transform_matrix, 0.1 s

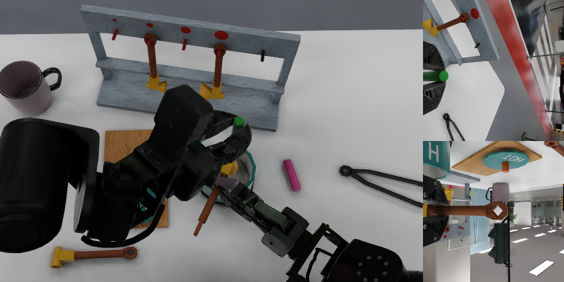R 400 -38 128, 63 77 1, 1 -2 100, 12. L 440 -62 267, 62 -59 -51, -69 -72 1, 15. Camera 147 2 865, 41 -4 -91, -2 -100 3
right matrix: -0.773 0.009 0.634 0.400 0.634 -0.015 0.773 -0.038 0.017 1.000 0.006 0.128; gripper: 0.012
left matrix: 0.377 -0.689 0.619 0.440 -0.348 -0.725 -0.595 -0.062 0.859 0.009 -0.513 0.267; gripper: 0.015

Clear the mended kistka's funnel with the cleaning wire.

right matrix: -0.781 -0.002 0.624 0.397 0.624 0.001 0.781 -0.040 -0.002 1.000 0.001 0.127; gripper: 0.000
left matrix: 0.377 -0.688 0.620 0.440 -0.348 -0.726 -0.593 -0.062 0.858 0.008 -0.513 0.267; gripper: 0.000
